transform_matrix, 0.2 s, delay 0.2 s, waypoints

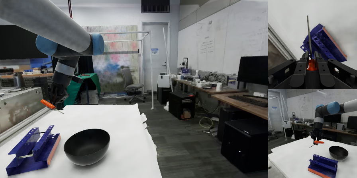R 658 191 183, -19 38 -90, -37 -88 -29, 12. Camera 110 -224 367, 97 7 -21, 6 -100 -4
matrix: 0.908 -0.373 -0.192 0.658 -0.280 -0.880 0.384 0.191 -0.312 -0.294 -0.903 0.183; gripper: 0.012

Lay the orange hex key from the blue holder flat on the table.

matrix: 0.987 0.070 0.147 0.677 0.037 -0.976 0.214 0.140 0.158 -0.206 -0.966 0.116; gripper: 0.000
